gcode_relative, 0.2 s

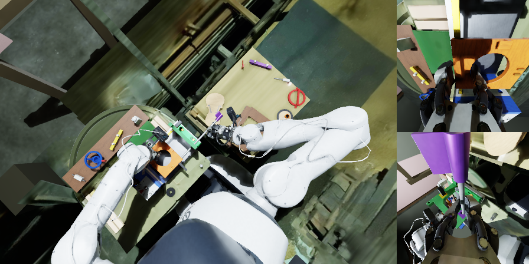R 266 -273 152, 66 30 -69, -72 1 -69, 9. L 391 -17 154, 0 -17 -99, -100 0 0, 39. Camera 231 -151 1132, 7 -8 -99, -73 -68 0

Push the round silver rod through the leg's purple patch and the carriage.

T1 G91 G1 X-0.6 Y-0.3 Z-0.1 A0.0 B0.0 C0.0 S0.0
T2 G91 G1 X0.0 Y0.0 Z0.0 A0.0 B0.0 C0.0 S0.0
